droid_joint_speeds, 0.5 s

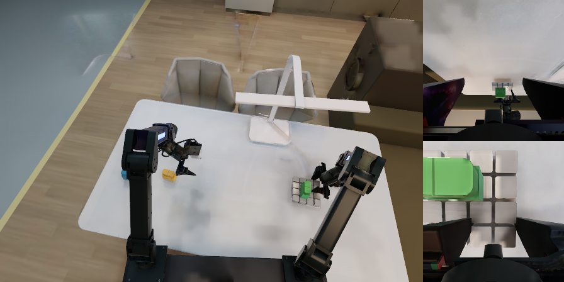R joints -30 149 97 -43 -19 66, 380 -409 40, 3 35 -94, 99 -14 -2, 56. L joints -3 131 85 -50 42 101, 380 133 173, -12 -67 -73, 99 -16 -1, 83. Camera -121 33 1109, 56 4 -83, 6 -100 0

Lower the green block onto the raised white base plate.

[0.00, 0.01, 0.01, 0.00, 0.00, 0.00, 0.81, 0.00, 0.00, 0.00, 0.00, 0.00, 0.00, 0.00]
